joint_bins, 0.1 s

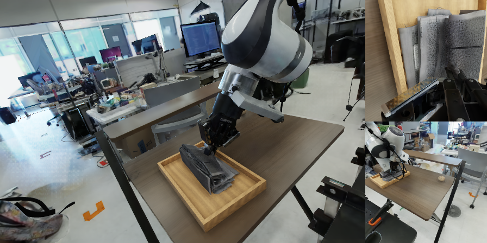R joints -31 56 40 -116 6 169 -3, 606 178 57, 13 54 -83, 15 82 56, 10. Camera 279 424 348, 80 -45 -40, -56 -80 -21

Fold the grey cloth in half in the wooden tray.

127 128 128 127 128 128 127 0
